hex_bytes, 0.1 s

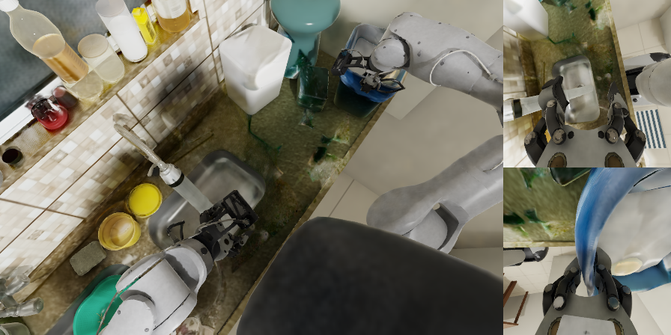R 373 693 525, 10 98 19, 48 -21 85, 9. L -35 589 84, 43 71 56, 65 19 -74, 76. Camera 869, 0 94 34, 100 0 0

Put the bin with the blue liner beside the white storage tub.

8058057B3800800800FFF8008008008008008005FA
